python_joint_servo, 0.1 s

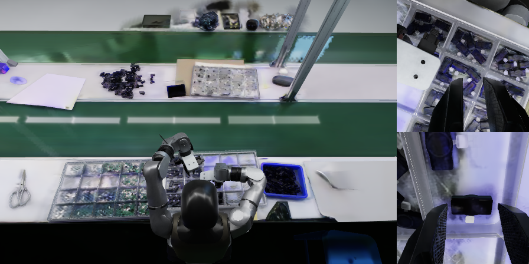R joints -86 -46 79 -21 42 78 40, 235 -93 34, -1 0 -100, 100 -1 -1, 39. L joints -137 33 -149 24 -88 -52 -92, 224 38 197, -46 -20 -86, -40 91 1, 15. Camera -132 20 1086, 54 -2 -84, -1 -100 1
right.servo_j([-1.504, -0.808, 1.376, -0.360, 0.731, 1.366, 0.700])
right.gripper.move(0.039)
left.servo_j([-2.398, 0.582, -2.600, 0.426, -1.541, -0.903, -1.599])
left.gripper.move(0.015)

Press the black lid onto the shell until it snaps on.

right.servo_j([-1.524, -0.818, 1.372, -0.373, 0.740, 1.373, 0.714])
right.gripper.move(0.038)
left.gripper.move(0.014)
